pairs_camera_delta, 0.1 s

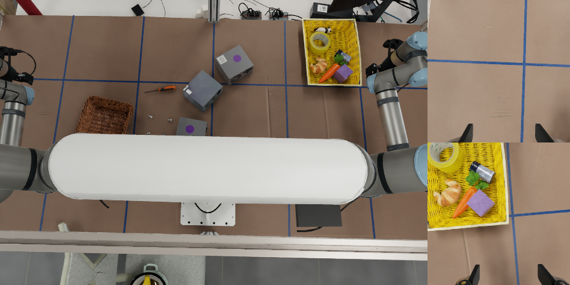R 758 -298 1520, -5 28 96, 99 11 2, 88. L -884 -273 1503, -6 16 98, 100 0 6, 88. Camera 1627, 1 -25 -97

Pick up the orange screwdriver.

L: position x=+13 y=+0 z=+3 rotation rx=-0.1 ry=+0.5 rz=+1.8 grip=-40
